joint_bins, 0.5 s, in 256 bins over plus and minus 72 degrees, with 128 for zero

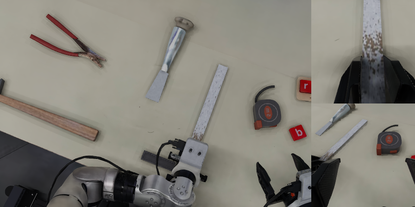R joints 3 -47 -19 -22 44 40 38, 288 -197 106, 71 59 -37, 57 -80 -17, 82. L joints -38 11 -67 -8 -72 13 86, 269 -21 12, 77 0 -64, -1 -100 -1, 25. Camera 104 12 941, 25 9 -96, 36 -93 0

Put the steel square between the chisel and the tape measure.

128 128 128 128 128 128 128 255 128 128 128 128 128 128 128 131
